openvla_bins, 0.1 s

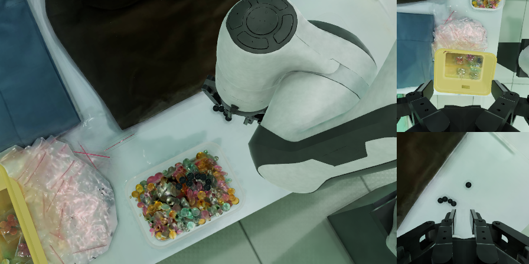R 69 -31 812, 2 24 97, 90 41 -12, 22. L -302 85 536, 1 25 97, 49 84 -22, 85. Camera 854, 0 -24 -97

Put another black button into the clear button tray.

132 125 135 128 127 127 66 128 128 128 128 128 128 255
